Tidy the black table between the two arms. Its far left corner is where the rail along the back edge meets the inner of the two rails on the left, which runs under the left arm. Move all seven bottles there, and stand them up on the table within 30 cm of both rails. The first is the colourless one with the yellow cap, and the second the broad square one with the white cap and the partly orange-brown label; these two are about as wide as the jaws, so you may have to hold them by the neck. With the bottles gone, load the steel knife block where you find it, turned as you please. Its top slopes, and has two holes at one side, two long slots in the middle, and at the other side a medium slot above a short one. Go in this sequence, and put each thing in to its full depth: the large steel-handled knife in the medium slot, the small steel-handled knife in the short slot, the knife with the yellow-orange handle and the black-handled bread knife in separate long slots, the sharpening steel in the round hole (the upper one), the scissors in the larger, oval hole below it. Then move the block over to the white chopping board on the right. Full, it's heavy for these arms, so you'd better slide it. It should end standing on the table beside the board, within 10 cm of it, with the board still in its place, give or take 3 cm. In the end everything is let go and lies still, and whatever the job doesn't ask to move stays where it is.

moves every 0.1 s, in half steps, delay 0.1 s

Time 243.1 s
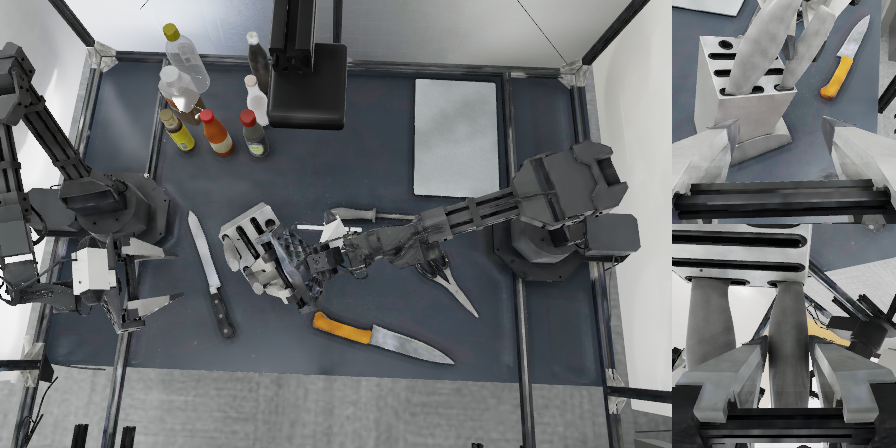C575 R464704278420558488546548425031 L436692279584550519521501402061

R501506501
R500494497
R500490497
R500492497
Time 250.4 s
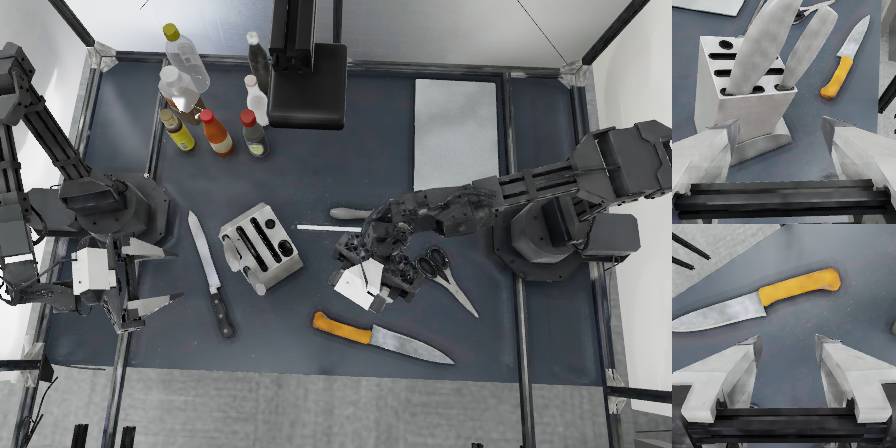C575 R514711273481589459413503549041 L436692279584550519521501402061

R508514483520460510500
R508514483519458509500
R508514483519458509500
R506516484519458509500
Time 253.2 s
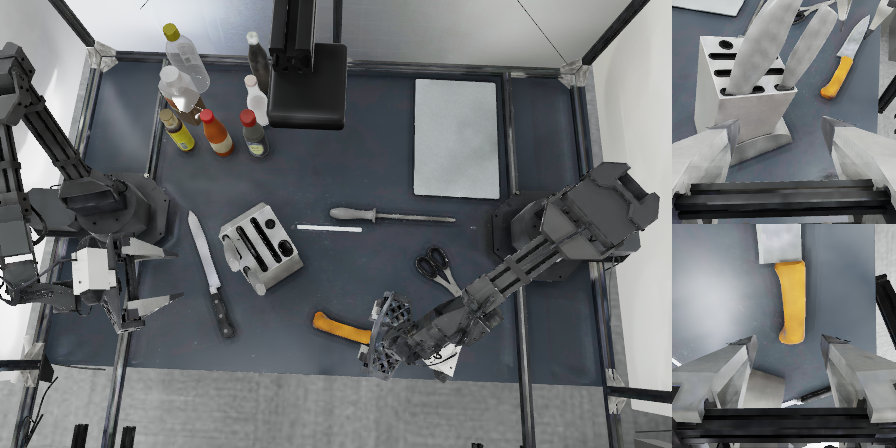C575 R517737257469595509468498405049 L436692279584550519521501402061

R497528492503494500500
R497524492
R500526494
R501526499503496497500
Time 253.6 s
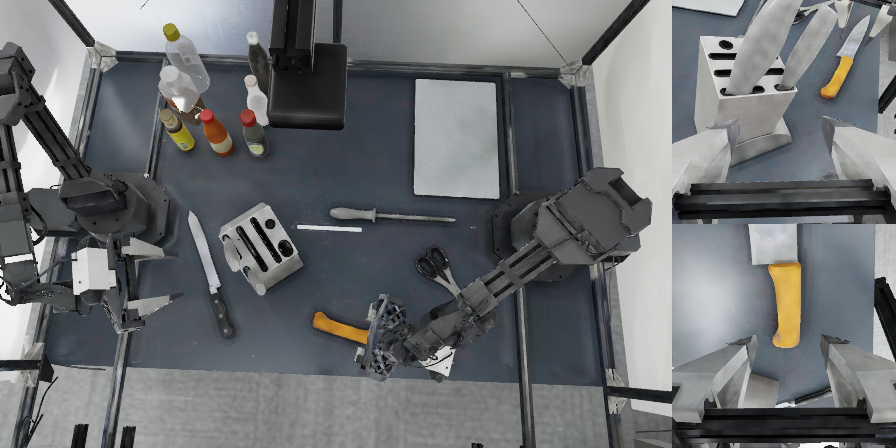C575 R515740257467594509470498405049 L436692279584550519521501402061

R501526499
R504522498
R504516501
R506512503
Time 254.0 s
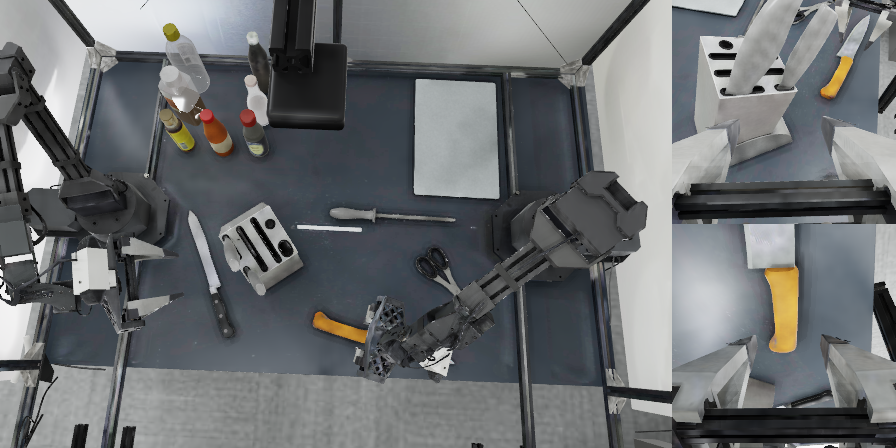C575 R514742256467594508471498404049 L436692279584550519521501402061

R504512501
R506512500
R506512500
R504508501
R504506501
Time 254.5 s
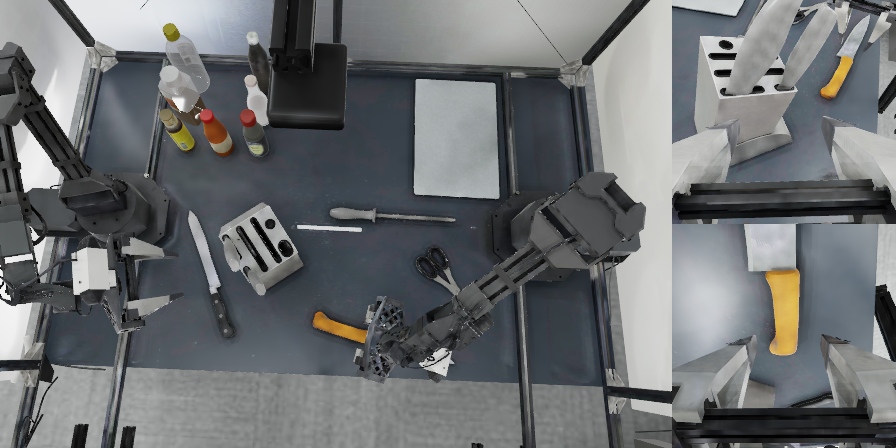C575 R514743256468594509471499404049 L436692279584550519521501402061

R503504500
R503504500
hold
hold
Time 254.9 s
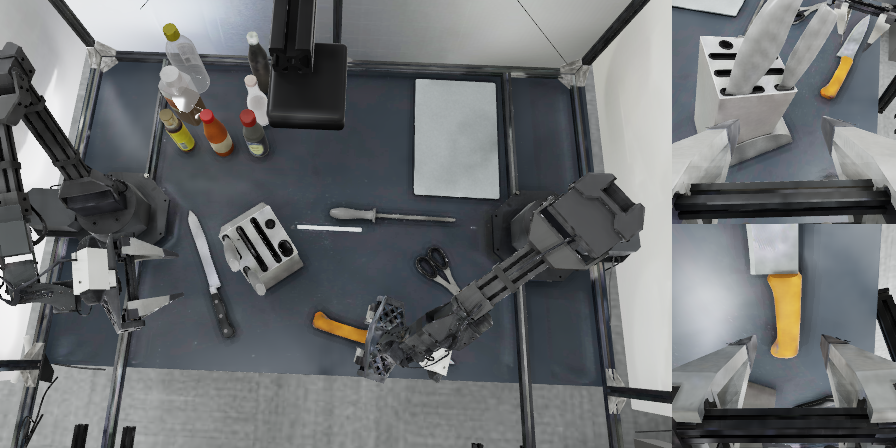C575 R515744256468594509471500404049 L436692279584550519521501402061

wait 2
R486518503
R473536508503498500500
R472530507
R469526507
R473522503
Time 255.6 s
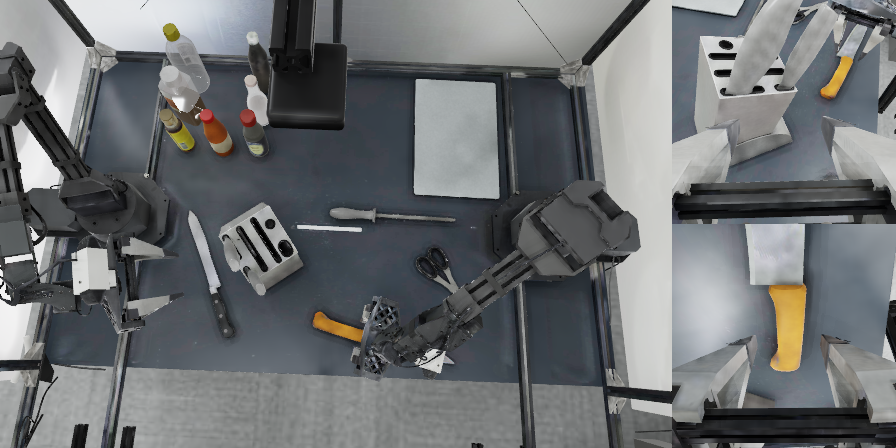C575 R513750257470595510473502404049 L436692279584550519521501402061

R475522504
R476516503
R479508500
R483506501
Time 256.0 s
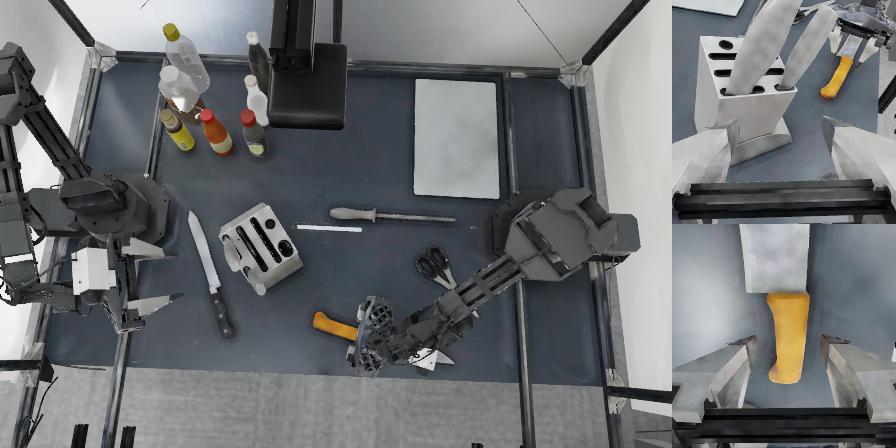C575 R511755258470595511474502404049 L436692279584550519521501402061

R486504498
R487506499
R487508499
R489512501
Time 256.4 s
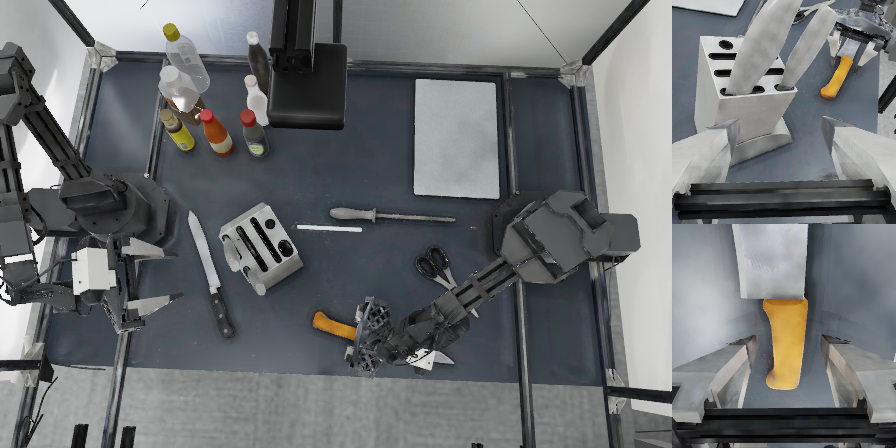C575 R511757258469595510474502403049 L436692279584550519521501402061

R490506502
R490500502
R492496503
R492496503
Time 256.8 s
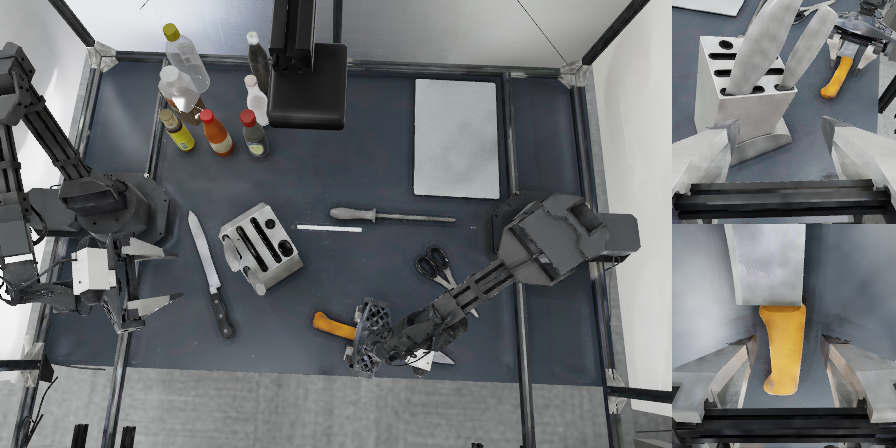C575 R510758257469594510474501404049 L436692279584550519521501402061

R493496502
R492496503
R493496502
R494496500
R496496499
R497496497500500503460
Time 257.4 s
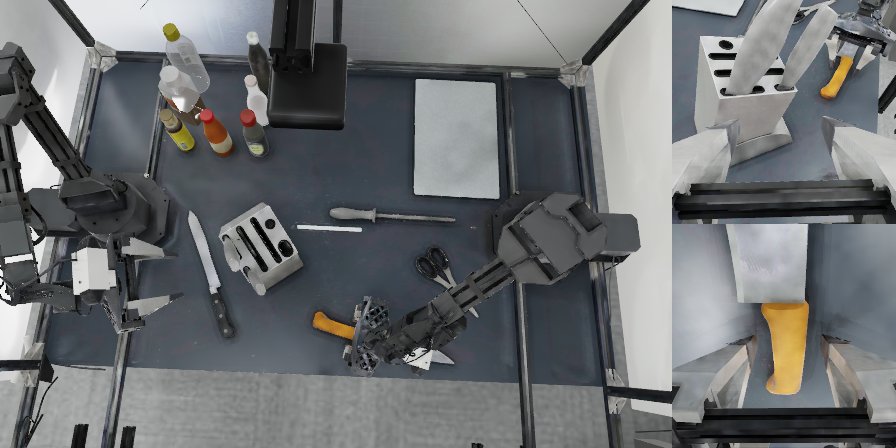C575 R510758258469594510473501404049 L436692279584550519521501402061

R497496497500498503460
R497496497499498501464
R500498500500500500474
R500496497500500500474
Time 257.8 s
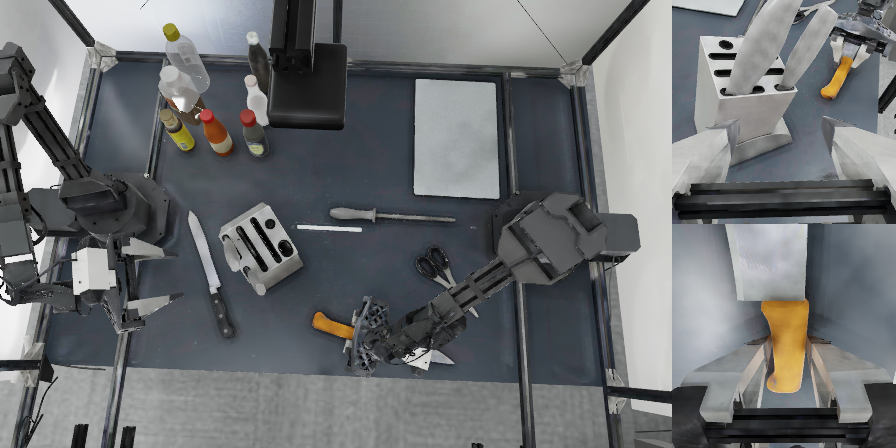C575 R509758258468594510473501404026 L436692279584550519521501402061

R500496497500500500474
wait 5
R501476501
R506452503
R527426506493510496490
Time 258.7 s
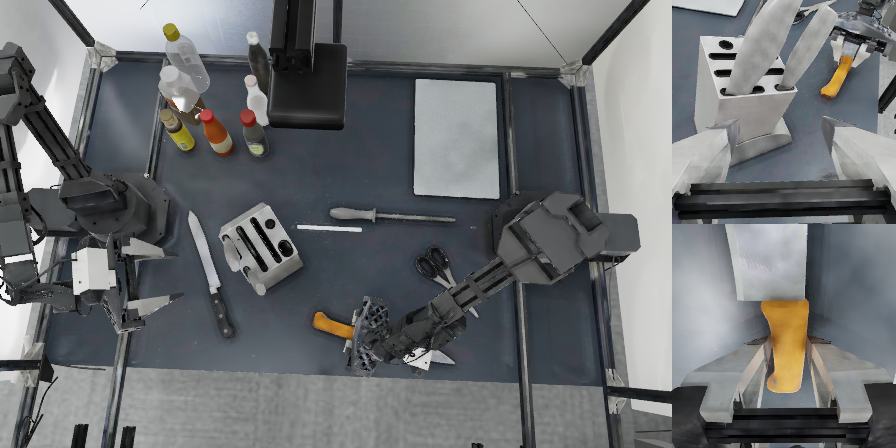C575 R510757258469594510473502404026 L436692279584550519521501402061

R549412509484520494490
R576412515481530488490
R593418523479536484490
R599420522478540483490
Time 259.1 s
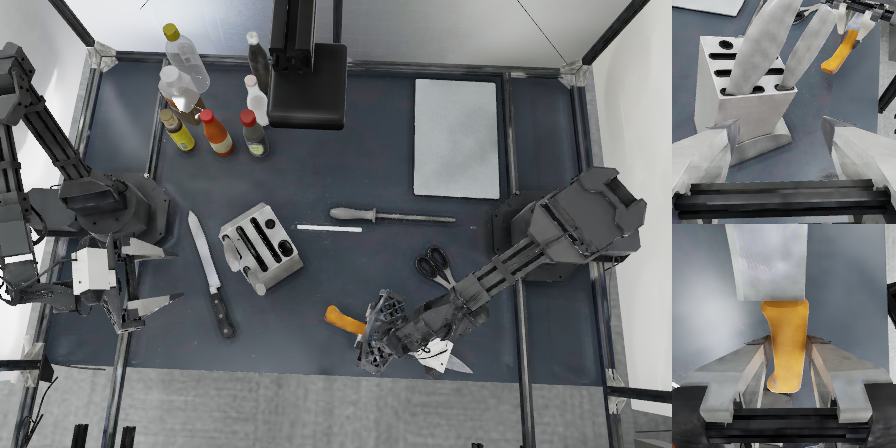C575 R518742259473596505461494408026 L436692279584550519521501402061

R600422524479540481490
R570454518488526486490
R536486511495512493490
R516506506498506496490
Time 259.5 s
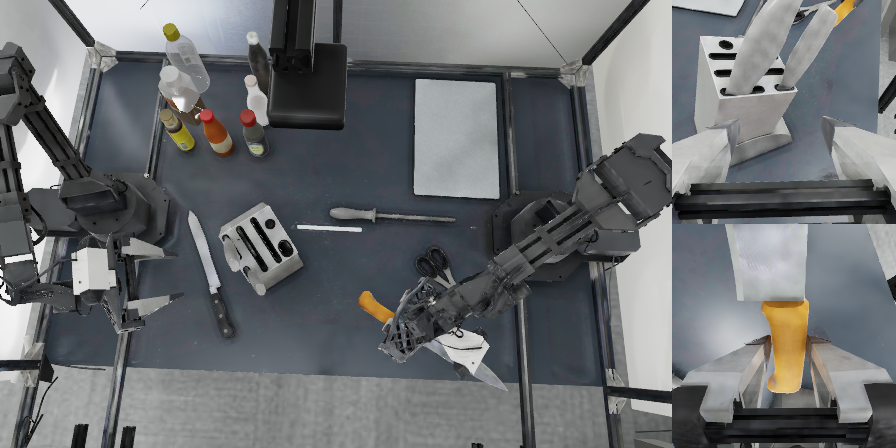C575 R531729262481598500444489418026 L436692279584550519521501402061

R510508504
R507508504
R506508505
R504508504
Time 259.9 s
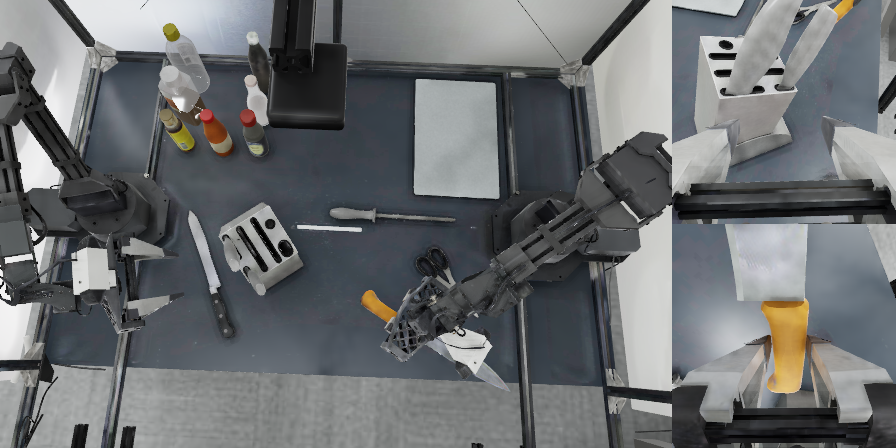C575 R532729262482598499443489418026 L436692279584550519521501402061

R502504504
hold
hold
hold
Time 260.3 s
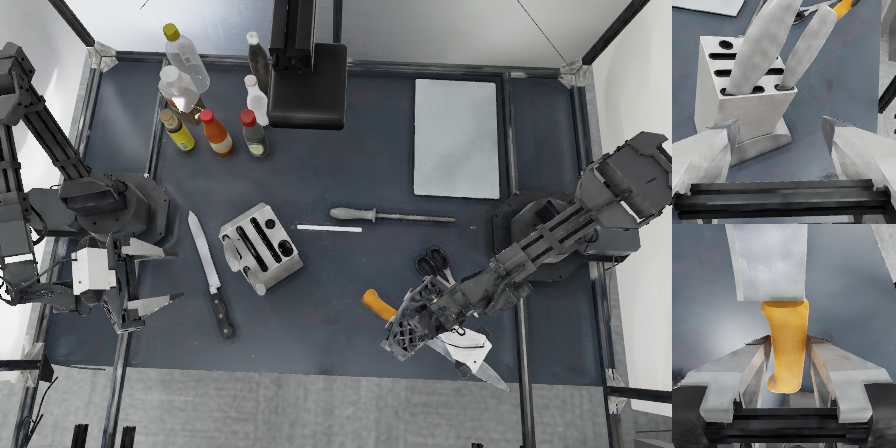C575 R532730263483598500442490419026 L436692279584550519521501402061

R529474504493512493490
R556446510485526487490
R563430514482534481490
R556430513481534477490
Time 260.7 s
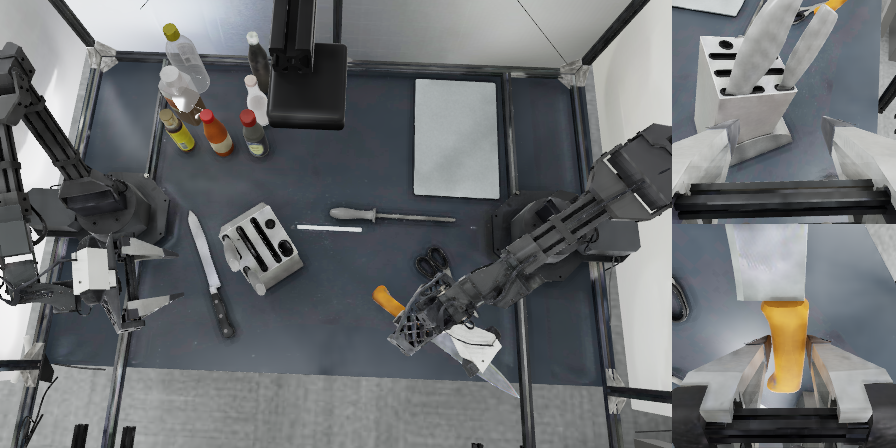C575 R538724264487599495434488426026 L436692279584550519521501402061

R542440511482534473490
R527442506482534473490
R506444500479532473490
R496448496480530471490
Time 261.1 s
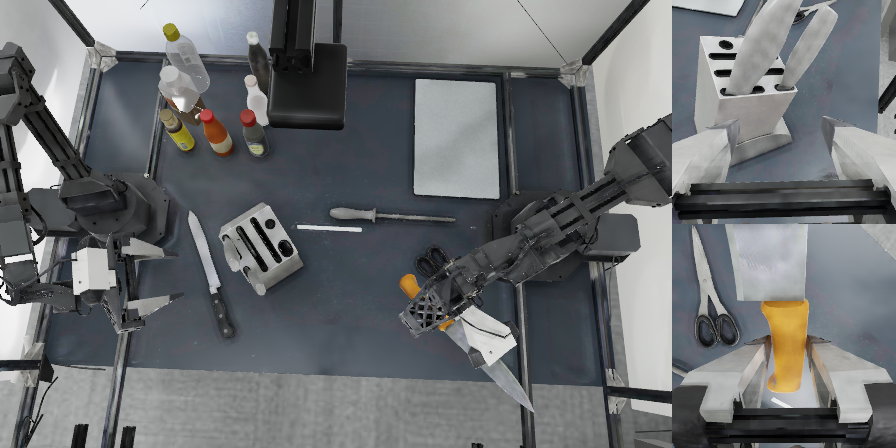C575 R545714267501599486418493443026 L436692279584550519521501402061

R483454495480530468490
R478460494481530467490
R476462494480528466490
R474460493480528466490
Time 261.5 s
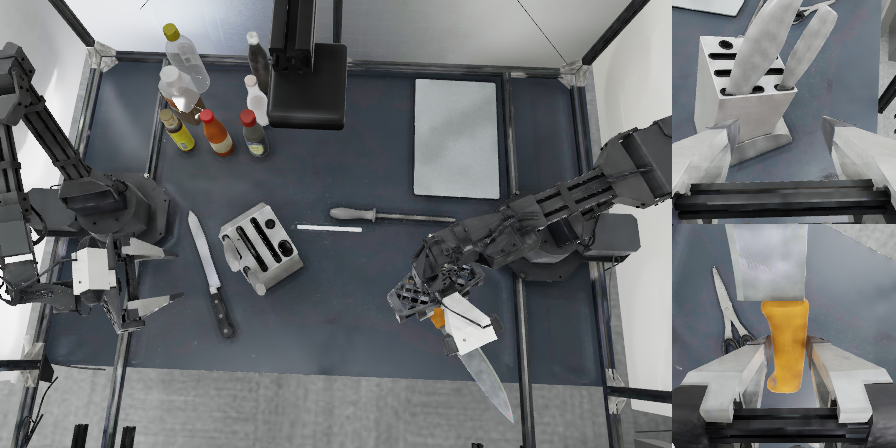C575 R543706267515595474409504460026 L436692279584550519521501402061

R474460493480528466490
R474460493480528466490
R473462491480526466490
R471460493480526468490
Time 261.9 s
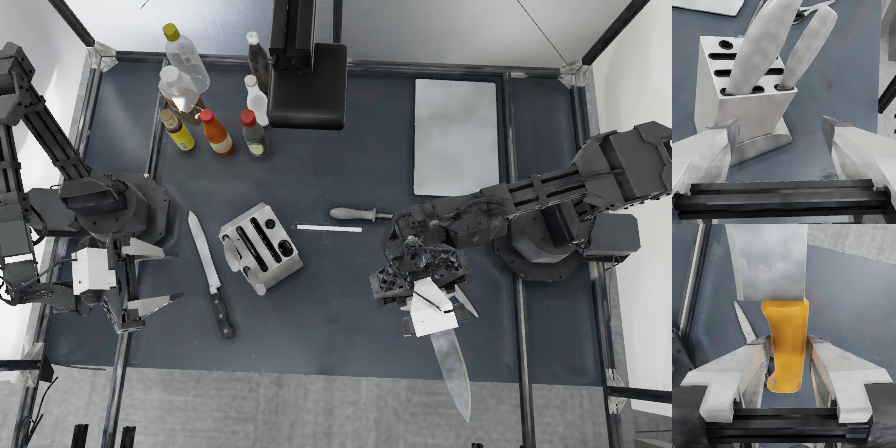C575 R540700267528587460405520476026 L436692279584550519521501402061

R473458494480526468490
R474458493479526467490
R473460494479528467490
R473458494477528468490
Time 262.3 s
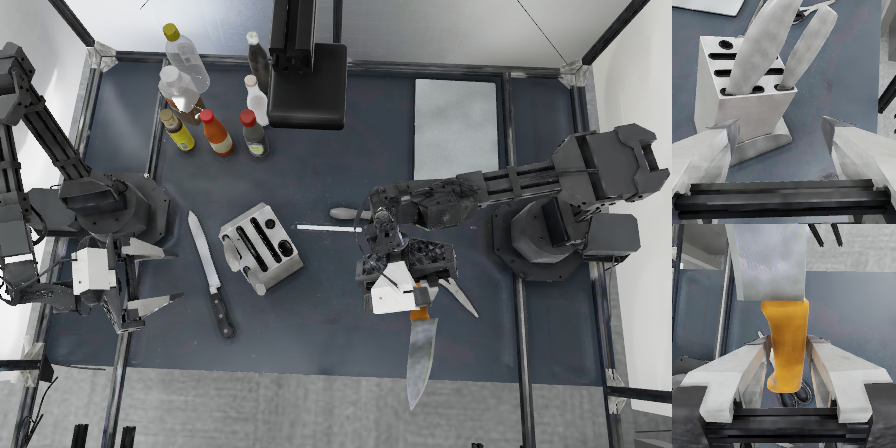C575 R536694267536576446408537491026 L436692279584550519521501402061

R473458494477526468490
R471456493477526468490
R471456493477526468490
R471456496476526470490
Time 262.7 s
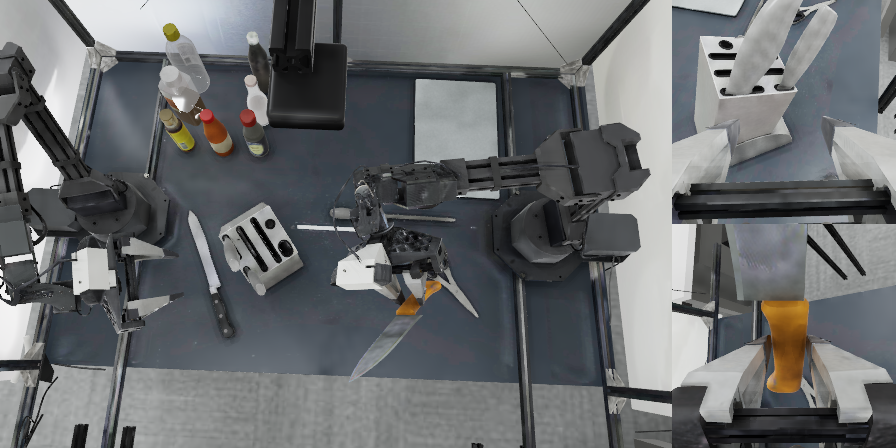C575 R532687266538562431417555503026 L436692279584550519521501402061

R471456496477526471490
R473454497477526471490
R471456496477526471490
R471456496477526471490
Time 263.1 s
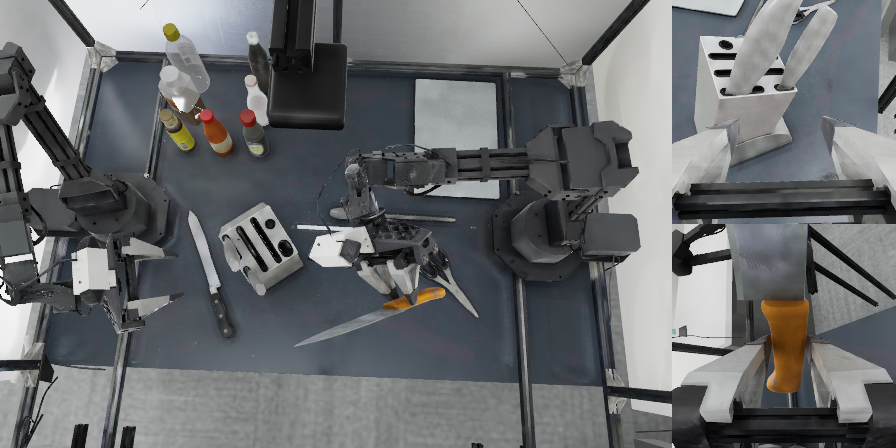C575 R528681266535546419431571510026 L436692279584550519521501402061

R470456497477526471490
R470456497476528470490
R472458498476528470490
R472458498477528468490
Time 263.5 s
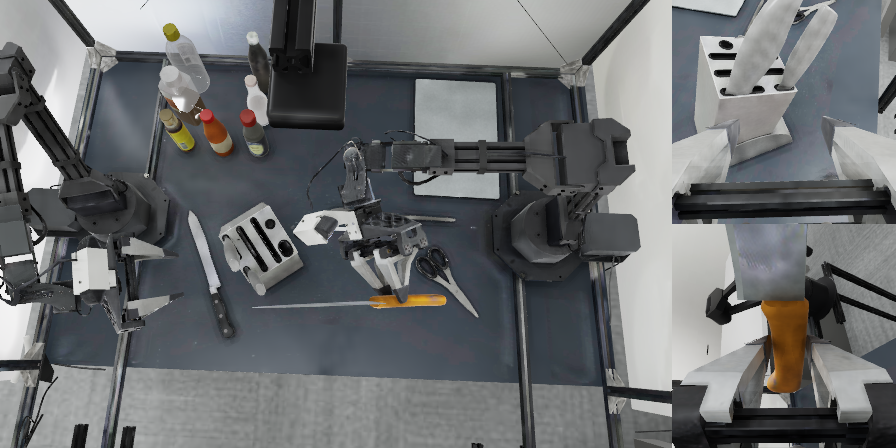C575 R524674266529532410445583512026 L436692279584550519521501402061

R474456498479528470490
R476452500477528471490
R479450500476528473490
R479448500478528474490
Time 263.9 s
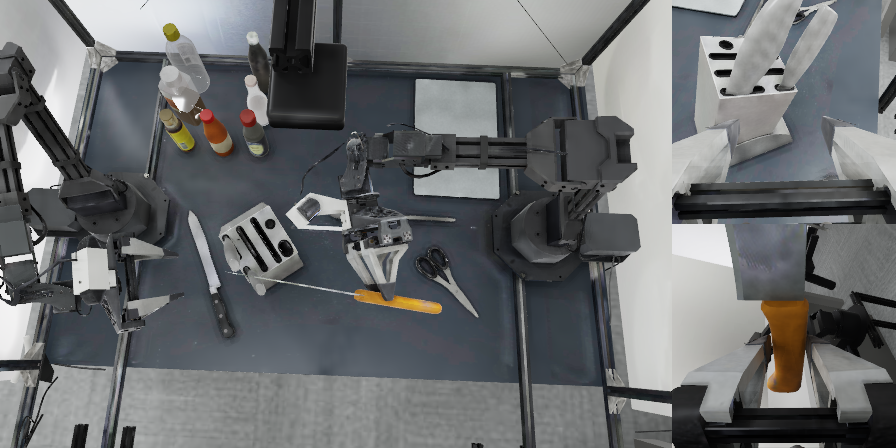C575 R518668266515516402470595510026 L436692279584550519521501402061

R479448500478530474490
R476448500478530474490
R477448501479528473490
R476450500479528473490
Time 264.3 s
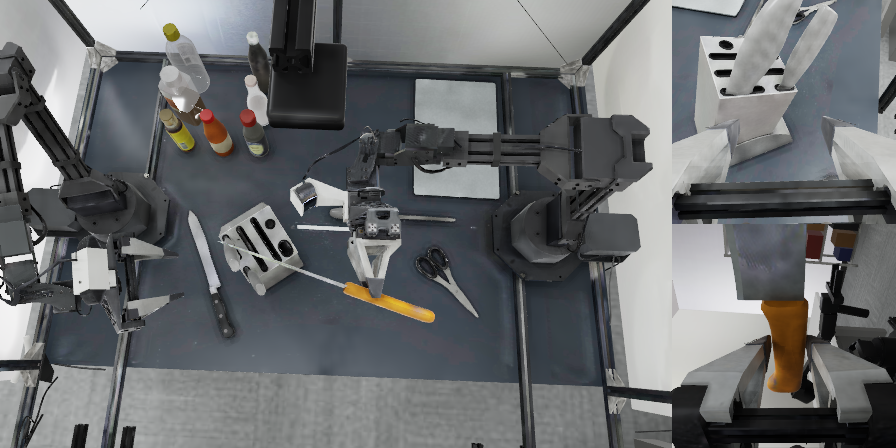C575 R514663266501505400488599504026 L436692279584550519521501402061

R477448501480530474490
R477450501480530474490
R479448502479530475490
R477452501479528475490
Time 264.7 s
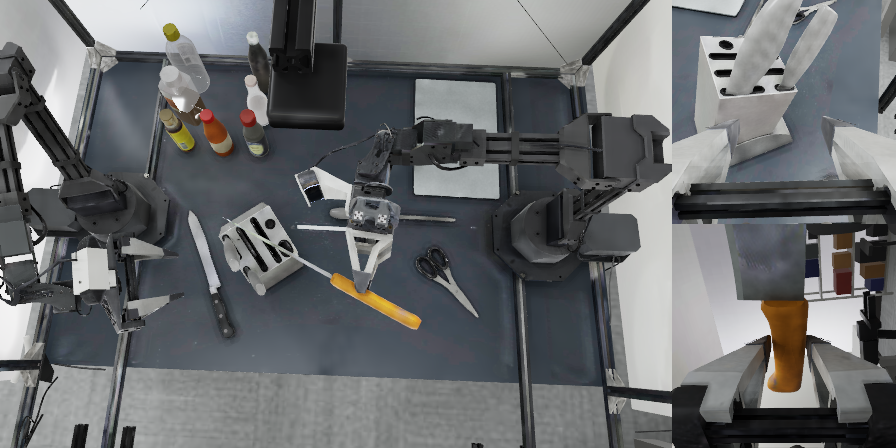C575 R509655267479495402511599493026 L436692279584550519521501402061

R477456498478526474490
R477462495476524473490
R477472493473520473490
R476476494470520473490
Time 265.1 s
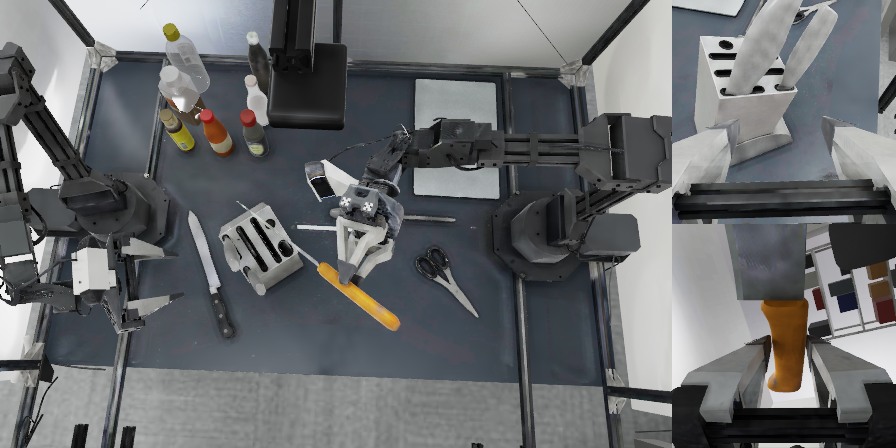C575 R504649268461489409527594477026 L436692279584550519521501402061

R476484491468516473490
R476488491466514475490
R473496491466512475490
R471498493463512475490
